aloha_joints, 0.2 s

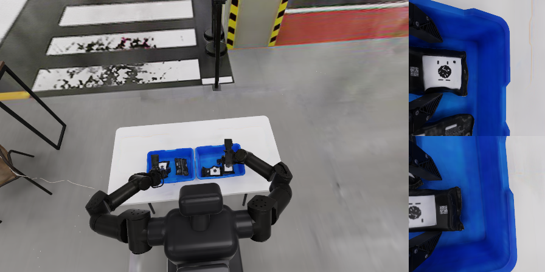R joints -49 -42 68 -85 -116 37 -59, 476 -202 18, 26 -3 -96, -8 -100 1, 89. L joints -36 57 -66 -103 94 21 46, 468 248 19, 55 0 -84, 1 -100 0, 89. Camera -124 -18 1422, 51 -3 -86, -8 -100 -1
[-0.620, 0.991, -1.159, -1.796, 1.635, 0.360, 0.811, 0.85, -0.853, -0.728, 1.195, -1.475, -2.029, 0.643, -1.027, 0.86]

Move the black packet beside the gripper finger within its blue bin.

[-0.625, 1.009, -1.153, -1.829, 1.654, 0.367, 0.829, 0.86, -0.855, -0.759, 1.194, -1.485, -2.019, 0.671, -0.976, 0.86]
